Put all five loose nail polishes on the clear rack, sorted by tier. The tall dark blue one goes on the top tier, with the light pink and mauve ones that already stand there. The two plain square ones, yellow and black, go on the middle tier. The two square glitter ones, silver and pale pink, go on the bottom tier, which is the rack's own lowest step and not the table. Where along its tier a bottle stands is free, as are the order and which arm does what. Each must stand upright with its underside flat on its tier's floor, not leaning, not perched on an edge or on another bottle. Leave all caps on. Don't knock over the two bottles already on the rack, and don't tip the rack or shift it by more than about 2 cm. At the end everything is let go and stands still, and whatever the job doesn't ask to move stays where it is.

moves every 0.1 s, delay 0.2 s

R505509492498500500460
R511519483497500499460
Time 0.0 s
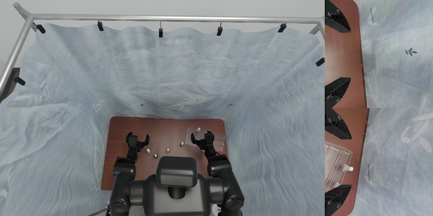C567 R564821338487558580599501516104e582771204 L456817337514556582599499484105e438772203

R515526477495500498460e521486488
R516529475495500499460e526485489
R516528475495500498467
R511520482496500499478
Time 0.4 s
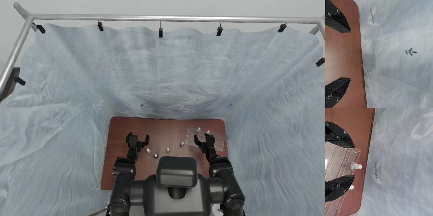C567 R568828332487561578599501516060e586768201 L456817337514556582599499484105e438772203

R510518484497500499489
R514523481496500499500e516489495
R515528477495500498500e518489496
R511519484497500498500
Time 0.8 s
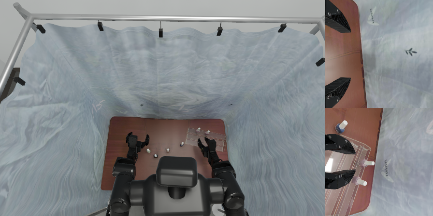C567 R572837324487565575599501515038e590764198 L456817337514556582599499484105e438772203

R505517486497500500500
R505517489
R506517489498500499500
R504514491e508497501
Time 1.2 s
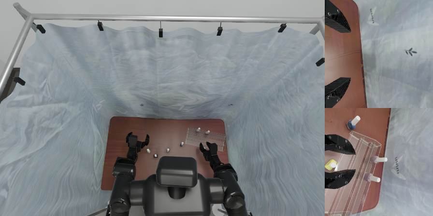C567 R576844319488568572599500515038e594762197 L456817337514556582599499484105e438772203

R503511493498500500500e509497502
R502509493
R502507494
R502508494
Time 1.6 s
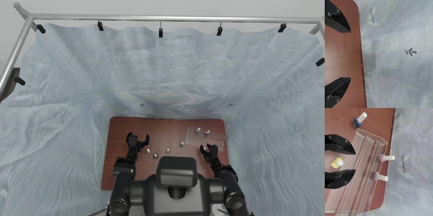C567 R577848317489569571599500515038e595761197 L456817337514556582599499484105e438772203

R502508494498500499500
R502508494
R501504497
R500502499
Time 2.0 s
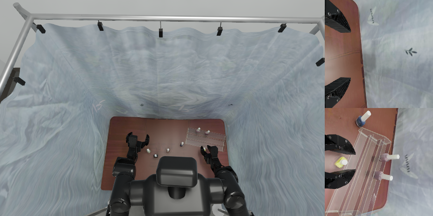C567 R578850315489570570599500515038e595761197 L456817337514556582599499484105e438772203

Re505499502
Re505499502
hold
hold
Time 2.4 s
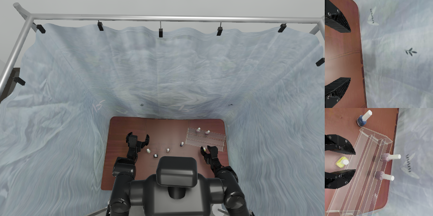C567 R578851315490571570599499515038e596761197 L456817337514556582599499484105e438772203

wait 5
R500508500
R500514500
R500515499
R500511500
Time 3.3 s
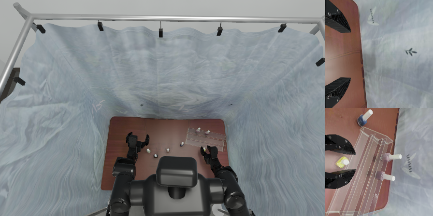C567 R578854314490571570599500515038e596761198 L456817337514556582599499484105e438772203

R500509500
R499508500
R499508500
R499507500
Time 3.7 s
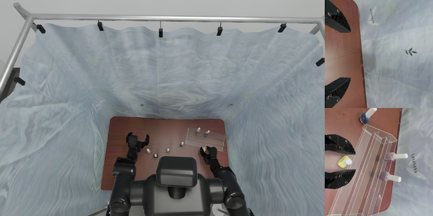C567 R578858314490571570599500515038e595763200 L456817337514556582599499484105e438772203

R500507500
R500505500
R499502500
Re504499502
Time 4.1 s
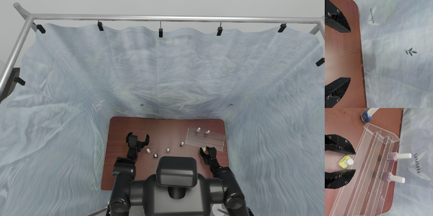C567 R578860314490571570599500515038e595764200 L456817337514556582599499484105e438772203

Re504499501
hold
hold
hold
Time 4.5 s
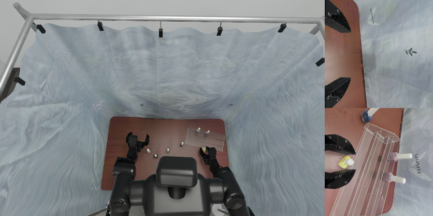C567 R578860314489571570599500515038e596764201 L456817337514556582599499484105e438772203

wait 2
R501500500500500500462
R501500500500500500462
R501500500500500500473
R500500500500500500486
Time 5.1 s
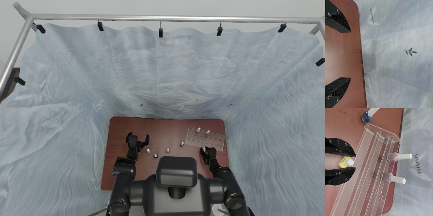C567 R578860314489571570599500515015e596764201 L456817337514556582599499484105e438772203

R500500500500500500486
R500500500500500500486
R500491498
R500482496
R500470500500495500490
R500462504500490500490
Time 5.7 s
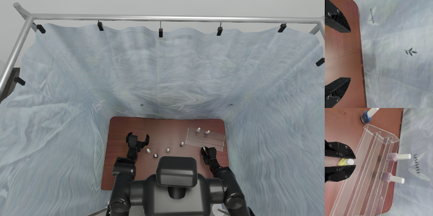C567 R578857314489571570599500515015e598762201 L456817337514556582599499484105e438772203

R500459524501485500490
R497463538500481500490
R499476540502486499490
R501489530502492499490
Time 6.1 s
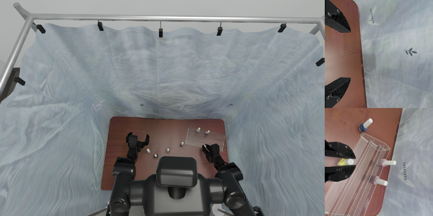C567 R576843320474572565594502535015e607758204 L456817337514556582599499484105e438772203

R498502516500495500490
R499501513500496500490
R498501510500496500490
R499501509500497499490
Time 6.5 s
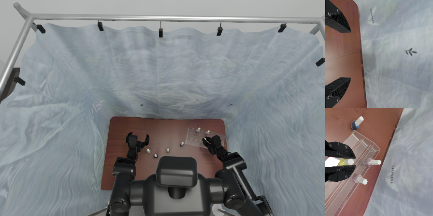C567 R577841330469571564590501544015e613760213 L456817337514556582599499484105e438772203

R499501508500497499490
R499501507
R499501507500498500490
R498501506500497500490
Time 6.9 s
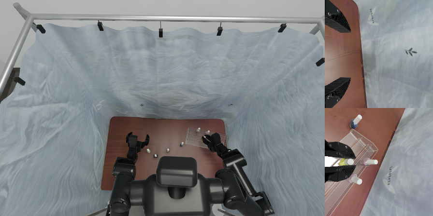C567 R577841333467571563588500547015e614760217 L456817337514556582599499484105e438772203

R500501503
R500500501
hold
hold
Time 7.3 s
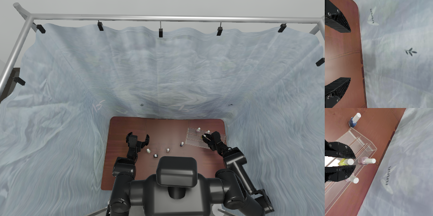C567 R577841335466571562587500549015e615761219 L456817337514556582599499484105e438772203

R499509499
R499515500
R498517499
R498513500
R499510500
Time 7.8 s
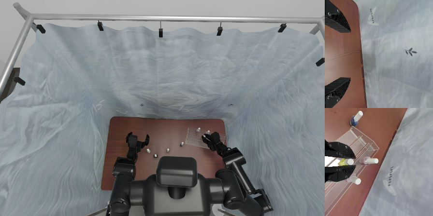C567 R577845335466571562587499549015e614762220 L456817337514556582599499484105e438772203

R499508500
R499508500
R498508500
R499508500
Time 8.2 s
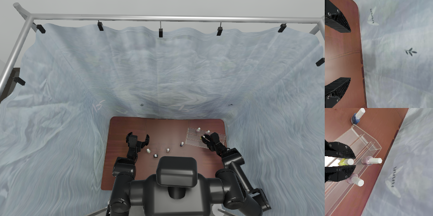C567 R576850335466571562587500549015e613764221 L456817337514556582599499484105e438772203

R499506500
R499503500
hold
hold
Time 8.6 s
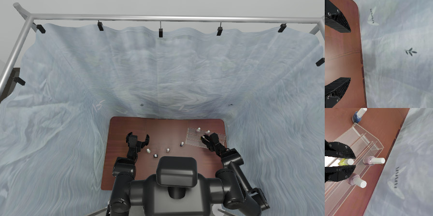C567 R576851335466571562587500549015e612764222 L456817337514556582599499484105e437772203

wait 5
R500500500500500500522 L493500500
R500500500500500500522 L485500500
R500499500500500500519 L475501499e478493499
R500499500500500500508 L470501498e473491498
R500492500 L467501498
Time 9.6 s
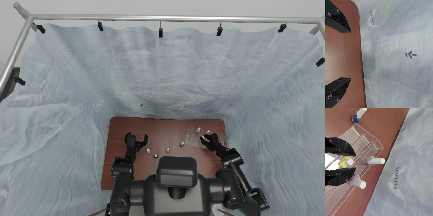C567 R576851335465571562587500549034e612764222 L451817338515555582599498483105e435771203

R500485499 L470501499
R496474499500498500500 L476501499
R490468497500496500500 L480501499
R493479499 L490501499e488494499
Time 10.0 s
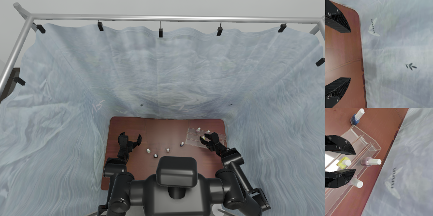C567 R575846335465571561587500550036e613763221 L440817337514556582599499484105e428768203

R484490496500497500500 L495501499e489495500
R472494491499496500500
R464492491500494500500
R464494493500494500500
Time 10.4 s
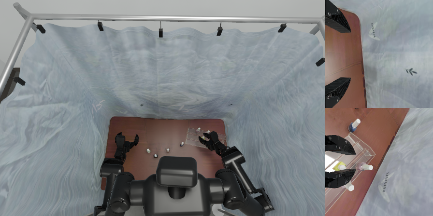C567 R568839333461571559584500554036e615761221 L437817337514556582599499484105e425767203

R463496493500494500500
R463497493500494500500
R463499492500494500500
R463499493500494501500 Le494497501
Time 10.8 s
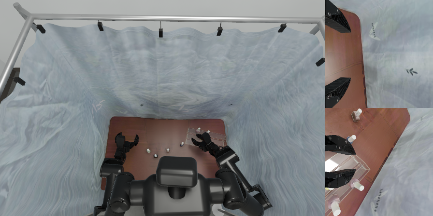C567 R552838330457571555578500562036e613764223 L437817337514556582599499484105e424767203

R463499492500494501500 Le493497501
R463500493501495500500
R462501492500494500500
R462501491500494501500
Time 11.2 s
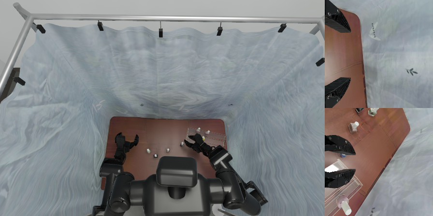C567 R539838328453571553574499567036e610767226 L437817337514556582599499484105e424766203

R464501493500494500500
R463503492500494500500
R464502493500494500500
R464504492500495500500
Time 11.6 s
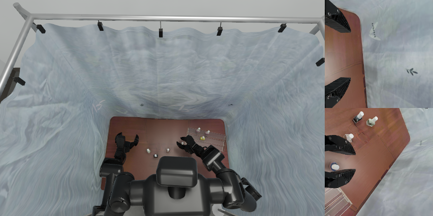C567 R524839325448571548568500573036e606771230 L437818337514556582599499484105e423766203

R464504493500495500500
R464504491499494500500
R465504492500494500500
R464505492500494500500
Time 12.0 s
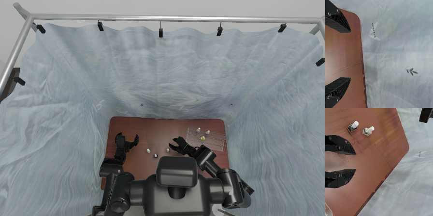C567 R510840322445571544562500578036e599775235 L437818337514556582599499484105e423766203

R464506491500494500500
R464505492500494500500
R464506492499494500500
R465505492499494500500
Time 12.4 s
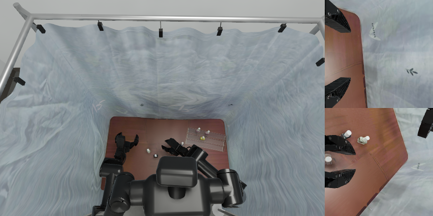C567 R493842318441571539554500584036e591779240 L437818337514556582599499484105e423766203

R466506492500494500500
R466507492500494500500
R468507493500495500500
R479504496500497500500
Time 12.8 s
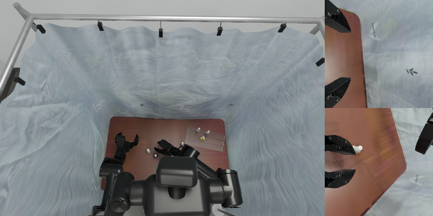C567 R481844316438571534548500588036e585781245 L437818337514556582599499484105e423766203

R484505496500498500500
R485507497500498500500
R484506496500497500500
R488505498
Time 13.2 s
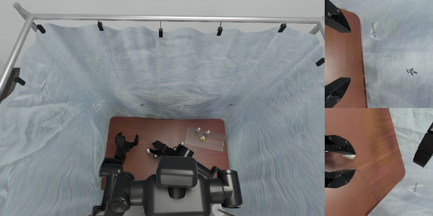C567 R472846314436570531545500590036e579782247 L437818337514556582599499484105e423766203

R491504498
R492503498500499500500e499499511
R493503498e501498513
R495503500
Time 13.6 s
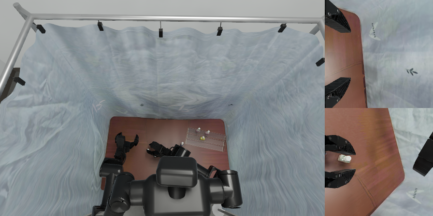C567 R467848313436570530543500590036e576782250 L437818337514556582599499484105e423766203

R495504498500498499500
R494503498
R496501500
hold
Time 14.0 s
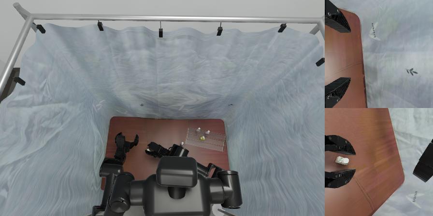C567 R465849313436571529541500591036e575782253 L437818337514556582599499484105e423766203

hold
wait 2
R501509499
R501514499
R501516498
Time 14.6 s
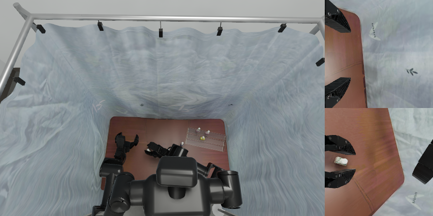C567 R465850313435570529541500591036e575782253 L437818337514556582599499484105e423766203

R500512498
R500510498
R500509498e502499506
R500508498e503498508
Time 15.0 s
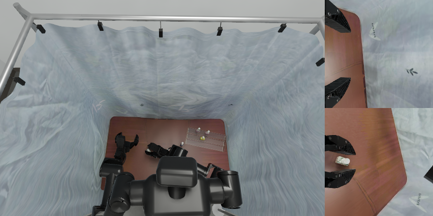C567 R465855313436571529541500591036e574782253 L437818337514556582599499484105e423766203

R501508499
R501508499
R500506499
R500502499
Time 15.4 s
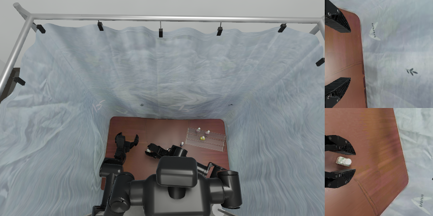C567 R465858312436571529541500591036e575782255 L437818337514556582599499484105e423766203

hold
hold
hold
R500500500500500501464
R500500500500500501464
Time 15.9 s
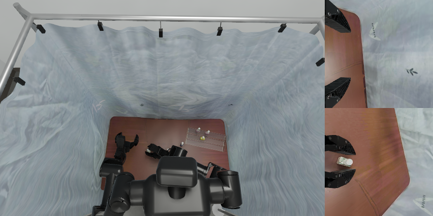C567 R465859312436571529541500591036e574782255 L437818337514556582599499484105e423766203

R501501499500500500475
R501501499499500500486
R501501499499500500486
R501501499500500500486
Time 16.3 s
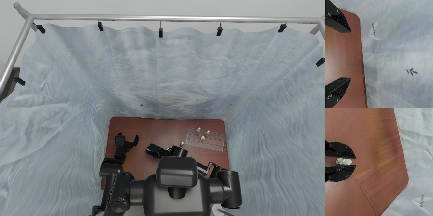C567 R465858312435571529540500591015e576781255 L437818337514556582599499484105e423766203

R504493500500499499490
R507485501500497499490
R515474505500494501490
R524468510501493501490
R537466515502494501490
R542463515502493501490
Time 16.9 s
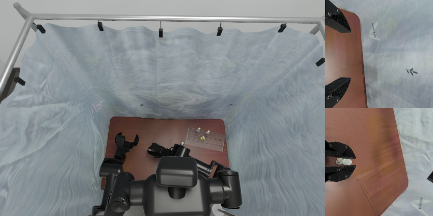C567 R472851312434572523534501594015e584779257 L437818337514556582599499484105e423766203

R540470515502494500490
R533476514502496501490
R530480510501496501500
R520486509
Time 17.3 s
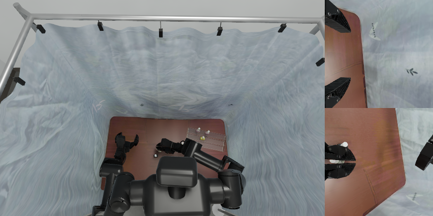C567 R488840315432571517525501597000e599773260 L437818337514556582599499484105e423766203

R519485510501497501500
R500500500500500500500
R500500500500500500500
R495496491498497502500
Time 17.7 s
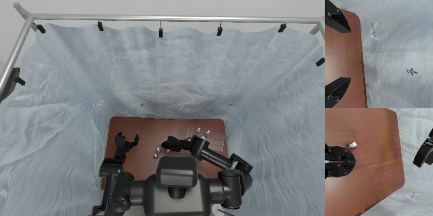C567 R496838318432572517524500597000e606769261 L437818337514556582599499484105e423766203

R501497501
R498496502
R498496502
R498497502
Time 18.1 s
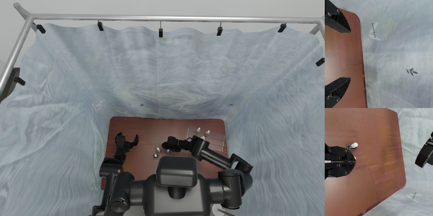C567 R495838315431571514521502598000e606769261 L437818337514556582599499484105e423766203

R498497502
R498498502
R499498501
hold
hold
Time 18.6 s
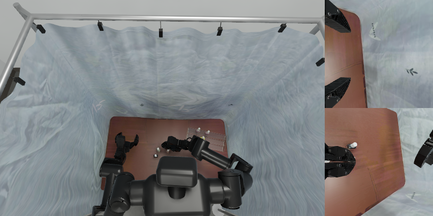C567 R495837316431571514521502598000e605769261 L437818337514556582599499484105e423766203

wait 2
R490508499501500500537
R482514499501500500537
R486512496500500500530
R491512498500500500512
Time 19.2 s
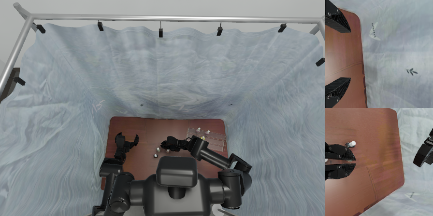C567 R491839316430570515521501598025e603770261 L437818337514556582599499484105e423766203

R492515499
R491516497
R493513498
R495510499501500500500
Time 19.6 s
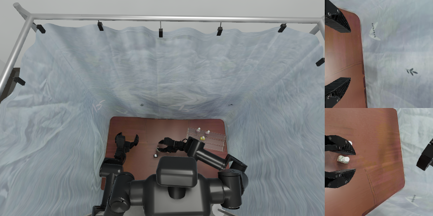C567 R488844315430570515521501598036e599773261 L437818337514556582599499484105e423766203

R496508499
R496509498
R496509497
R496508497
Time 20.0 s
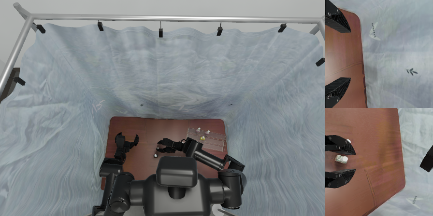C567 R486847316430570515522500598036e597774261 L437818337514556582599499484105e423766203

R497507498
R498505498
R500503498
R500502498
